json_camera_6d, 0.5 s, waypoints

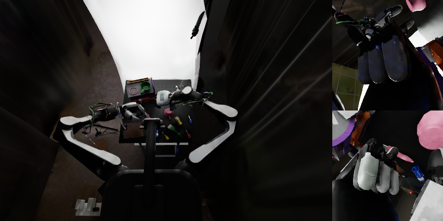R -6 -18 1243, -9 76 65, 97 21 -12, 60, tips 35 112 72, 37 29 79, 23 74 6, 39 72 -7, 54 70 -19. L -142 43 1101, 75 10 -65, 62 -45 65, 37, tips 35 -105 75, 36 -42 78, 19 -74 13, 34 -73 -1, 48 -73 -14. Camera 1163, -1 -46 -89
{"right": {"position": [-0.006, -0.018, 1.243], "rotation": [0.226, -0.617, 0.754, 0.970, 0.214, -0.116], "gripper": 0.060, "thumb": [0.035, 0.112, 0.072], "index": [0.037, 0.029, 0.079], "middle": [0.023, 0.074, 0.006], "ring": [0.039, 0.072, -0.007], "little": [0.054, 0.070, -0.019]}, "left": {"position": [-0.142, 0.043, 1.101], "rotation": [0.227, 0.888, 0.399, 0.617, -0.449, 0.647], "gripper": 0.037, "thumb": [0.035, -0.105, 0.075], "index": [0.036, -0.042, 0.078], "middle": [0.019, -0.074, 0.013], "ring": [0.034, -0.073, -0.001], "little": [0.048, -0.073, -0.014]}}

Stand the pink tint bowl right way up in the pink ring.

{"right": {"position": [0.027, -0.020, 1.243], "rotation": [0.243, -0.708, 0.663, 0.968, 0.219, -0.121], "gripper": 0.066, "thumb": [0.035, 0.112, 0.072], "index": [0.037, 0.030, 0.079], "middle": [0.023, 0.074, 0.006], "ring": [0.039, 0.072, -0.007], "little": [0.054, 0.070, -0.019]}, "left": {"position": [-0.142, 0.043, 1.101], "rotation": [0.227, 0.888, 0.400, 0.616, -0.449, 0.647], "gripper": 0.033, "thumb": [0.035, -0.106, 0.075], "index": [0.036, -0.041, 0.078], "middle": [0.019, -0.074, 0.013], "ring": [0.034, -0.073, -0.001], "little": [0.048, -0.073, -0.014]}}
